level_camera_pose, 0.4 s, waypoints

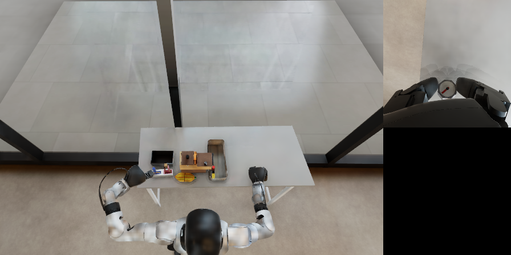R 361 1183 411, 38 92 8, -24 1 97, 24, tips -20 84 123, -18 115 116, -53 60 56. L -242 1029 351, 13 95 29, 86 -25 44, 47, tips 4 55 129, 5 110 133, 42 40 58. Camera 1204, -1 85 53, 100 1 0
R590796353538592508476501597024t500500500i500500500m500500500 L440757338513595529586475544047t500500500i500500500m500500500

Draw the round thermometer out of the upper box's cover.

R592798352539592507477502597012 L440757338514595529586474544044t500499500i500501500
